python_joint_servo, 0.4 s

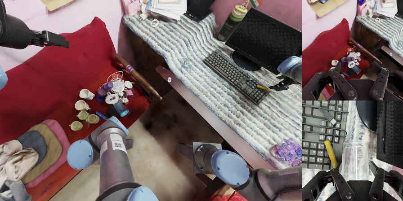R joints -125 -119 -102 -42 101 -87, 471 -735 353, 20 9 -98, 78 -61 11, 77. L joints -45 -53 -111 -84 69 40, 376 359 744, 50 -1 -87, -1 -100 0, 88. Camera 89 -6 1074, 29 5 -95, 7 -100 -3
right.servo_j([-2.178, -2.082, -1.782, -0.735, 1.758, -1.527])
right.gripper.move(0.077)
left.servo_j([-0.792, -0.924, -1.937, -1.466, 1.210, 0.702])
left.gripper.move(0.088)

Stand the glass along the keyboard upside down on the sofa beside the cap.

right.servo_j([-2.177, -2.089, -1.787, -0.724, 1.757, -1.524])
right.gripper.move(0.078)
